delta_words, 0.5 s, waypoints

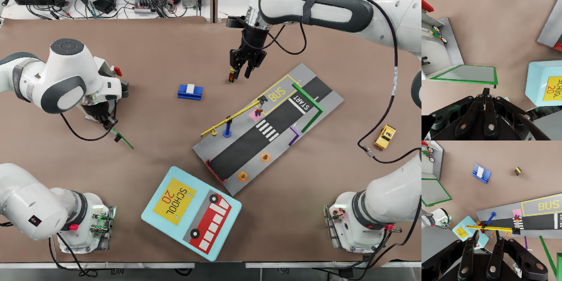R 105 758 522, -21 88 -43, 87 37 33, 43. L -374 810 347, -11 98 -13, 83 2 -55, 0. Camera 1045, -1 94 34, 100 1 0

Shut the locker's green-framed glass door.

R left 10 down 6 away 45 tipaway 3 cw 13 tipright 10 close 1 L left 21 down 10 near 16 tipnear 2 cw 2
